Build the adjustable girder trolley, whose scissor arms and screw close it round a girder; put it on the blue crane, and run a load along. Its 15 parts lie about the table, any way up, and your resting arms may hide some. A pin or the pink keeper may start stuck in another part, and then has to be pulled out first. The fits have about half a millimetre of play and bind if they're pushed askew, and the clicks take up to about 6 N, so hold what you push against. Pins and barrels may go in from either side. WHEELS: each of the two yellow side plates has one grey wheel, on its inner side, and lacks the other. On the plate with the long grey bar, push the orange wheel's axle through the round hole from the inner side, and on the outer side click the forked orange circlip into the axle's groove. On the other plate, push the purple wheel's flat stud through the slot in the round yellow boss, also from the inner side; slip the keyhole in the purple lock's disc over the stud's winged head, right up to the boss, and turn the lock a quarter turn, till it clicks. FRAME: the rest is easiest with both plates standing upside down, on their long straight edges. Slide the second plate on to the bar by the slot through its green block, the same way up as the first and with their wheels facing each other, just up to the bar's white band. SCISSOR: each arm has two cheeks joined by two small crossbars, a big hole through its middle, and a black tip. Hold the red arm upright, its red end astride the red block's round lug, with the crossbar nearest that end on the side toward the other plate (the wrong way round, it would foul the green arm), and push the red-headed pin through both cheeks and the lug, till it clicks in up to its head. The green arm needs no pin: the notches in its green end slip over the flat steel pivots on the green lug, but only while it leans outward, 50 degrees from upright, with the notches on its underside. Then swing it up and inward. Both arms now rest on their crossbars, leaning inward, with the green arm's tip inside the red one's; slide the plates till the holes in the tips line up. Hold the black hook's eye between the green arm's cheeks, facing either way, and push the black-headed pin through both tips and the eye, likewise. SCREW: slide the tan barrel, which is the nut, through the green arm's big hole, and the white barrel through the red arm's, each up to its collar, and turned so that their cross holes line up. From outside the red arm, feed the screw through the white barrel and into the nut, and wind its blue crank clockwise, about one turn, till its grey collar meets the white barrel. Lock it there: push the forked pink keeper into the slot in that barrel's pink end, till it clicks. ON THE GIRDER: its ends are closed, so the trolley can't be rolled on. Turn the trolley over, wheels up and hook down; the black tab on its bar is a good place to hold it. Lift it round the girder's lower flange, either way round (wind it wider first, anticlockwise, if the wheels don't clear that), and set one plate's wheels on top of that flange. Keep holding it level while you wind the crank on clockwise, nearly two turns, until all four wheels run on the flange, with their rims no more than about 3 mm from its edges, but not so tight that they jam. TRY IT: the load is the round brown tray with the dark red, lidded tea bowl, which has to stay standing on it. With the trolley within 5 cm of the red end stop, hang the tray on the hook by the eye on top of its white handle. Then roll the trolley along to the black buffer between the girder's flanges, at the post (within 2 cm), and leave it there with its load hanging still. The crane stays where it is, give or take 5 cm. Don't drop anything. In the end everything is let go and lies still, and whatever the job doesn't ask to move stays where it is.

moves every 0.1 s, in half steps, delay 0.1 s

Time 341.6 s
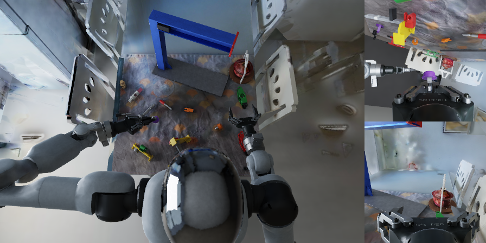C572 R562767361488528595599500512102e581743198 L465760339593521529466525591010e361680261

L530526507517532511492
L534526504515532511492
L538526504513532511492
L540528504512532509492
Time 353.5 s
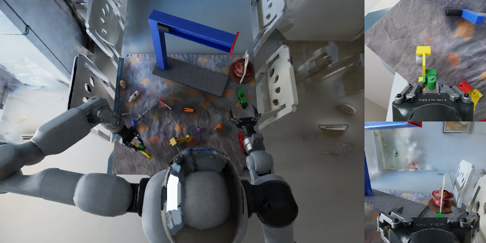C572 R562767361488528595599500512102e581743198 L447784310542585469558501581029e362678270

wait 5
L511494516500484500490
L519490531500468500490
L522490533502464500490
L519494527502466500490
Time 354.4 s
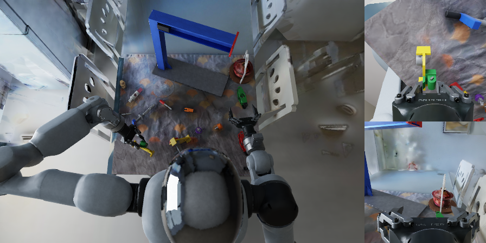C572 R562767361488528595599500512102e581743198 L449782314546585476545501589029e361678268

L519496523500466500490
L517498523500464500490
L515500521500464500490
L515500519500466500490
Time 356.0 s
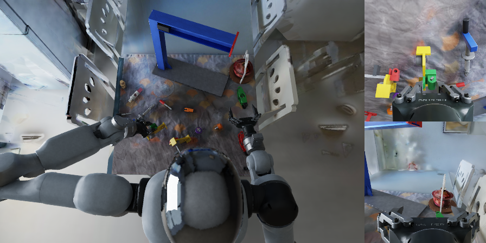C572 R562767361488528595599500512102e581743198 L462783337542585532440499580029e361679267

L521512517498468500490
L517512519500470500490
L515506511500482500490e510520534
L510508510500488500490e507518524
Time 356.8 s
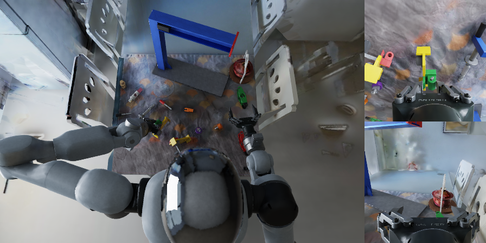C572 R562767361488528595599500512102e581743198 L466786343530585543418500557029e365685282

L506510510500488500490
L504506508500494500490
L502504504
hold
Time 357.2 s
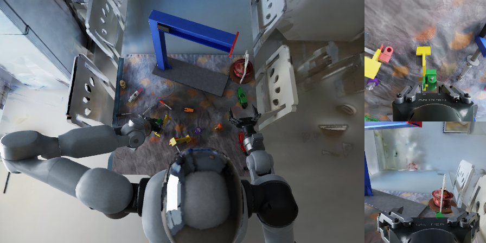C572 R562767361488528595599500512102e581743198 L468787345528585545415500552029e367687286

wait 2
L500508500
L500512500
L498514498
L498516498
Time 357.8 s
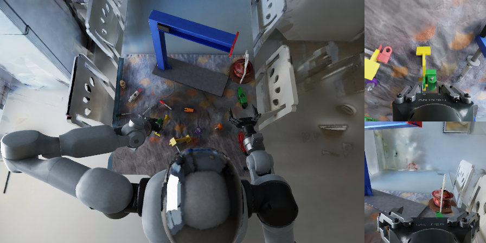C572 R562767361488528595599500512102e581743198 L468788345528585545415500552029e367687287

L498518498
L498516498
L498510498
L500504498
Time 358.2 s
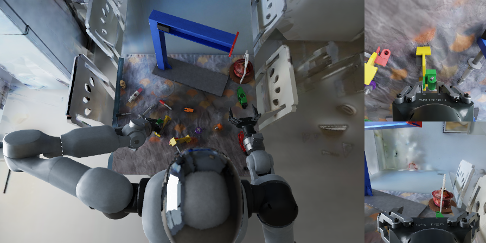C572 R562767361488528595599500512102e581743198 L468791345528585545415500552029e368688287

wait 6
L498502498498500500518
L498502498498500500518
L500500500500500500515
L500500502500500500505
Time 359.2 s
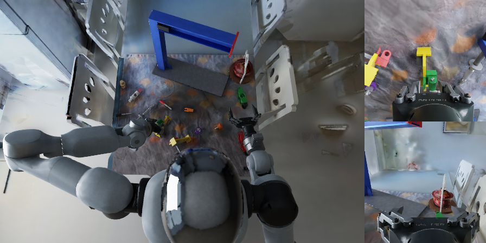C572 R562767361488528595599500512102e581743198 L468791345528585544415501552042e368688287

hold
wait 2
L489464482
L478430467
L491444478
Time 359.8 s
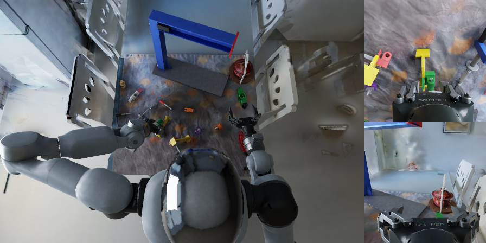C572 R562767361488528595599500512102e581743198 L465788343527586544415500552045e366686285

L506478494
L502496500
L500496502
L500496502
L502496502
L502496502
L502496502
L502496502
L500496502
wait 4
R493504470494488494460 L498494506502514498500
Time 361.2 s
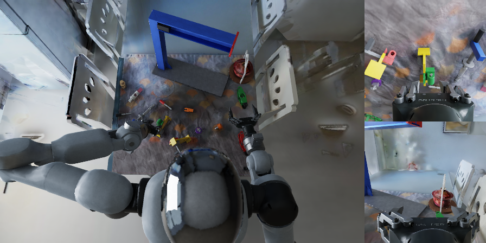C572 R562767361488528595599500512102e582742198 L465783341528585544415501552045e364684279

R485510441487476489460 L498490508502528496500
R492506454492482490460 L488496511500516498500
R492506458492482490460 L489498513500518498500
R488510449487474489465 L494498510502530494500
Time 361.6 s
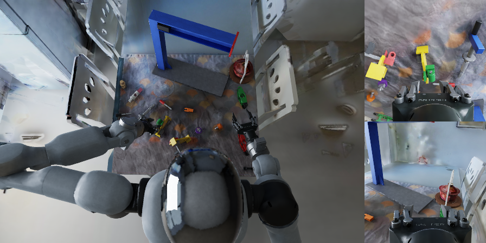C572 R559768352478535591597496525055e590735194 L466781341537584539424503565045e363681273

R489514444485470485478 L487500515502530494500
R490516446485470485491 L485502513502530496500
R490516446485470485500 L487502515502532496500
R492516448485470485500 L489502515502532494500
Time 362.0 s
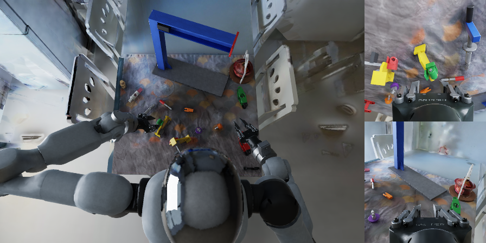C572 R556772341463546581588490546027e602724192 L465780342549582529443505582045e362680269

R490516448485468485500 L487504517502532494500
R490516450485468485500 L489504515502532496500
R490518450485470485500 L489504517504530496500
R490518450485470485500 L491504514502532494500
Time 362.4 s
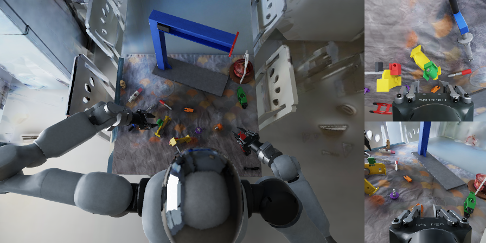C572 R553775330452559565574488566026e614714196 L464781343559579516466506594045e362680271

R490518450485470485500 L489506513502532494500
R492518452487470485500 L489508517502532496500
R490522450485470487500 L489510513502532496500
R490524448485470487500 L489510515502532494500
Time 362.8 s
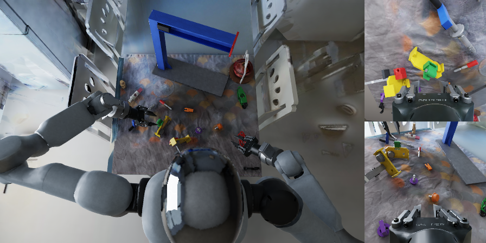C572 R551780320446570547557489582026e624706202 L464781343565576501492506599045e364681279

R490524448485468485500 L487512513502532496500
R490526446485468485500 L489512513502532496500e518520545
R487528445485468485500 L491512512502532496500e522524547
R487528443485470487500 L491514514502530496500
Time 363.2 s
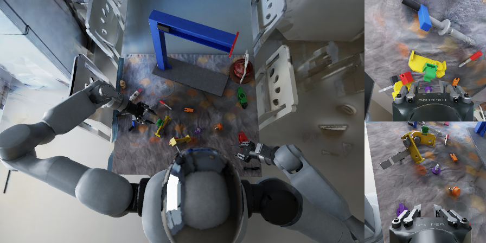C572 R549785308446580526536494593026e633699213 L463782344567573485518504598045e367683288

R490516464492482492500 L493510512500518498500
R493516472494488494500 L490510510500512498500
R493518470494488494500e520476541 L494508504500514496500
R493518470496488494500e520474543 L496510504500512498500
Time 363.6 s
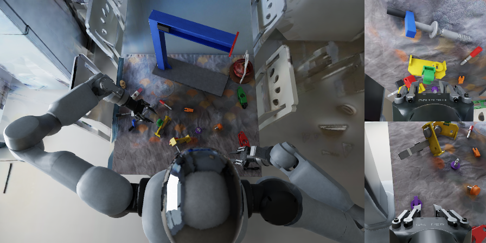C572 R547789301448584515524498597026e638695222 L462783346566571476531503595045e371685295

R495514472496488496500 L496508504500508500500
R493512476496490496500 L496506502500508500500
R495510484496494496500 L498506502500508498500
R497506488 L498506502
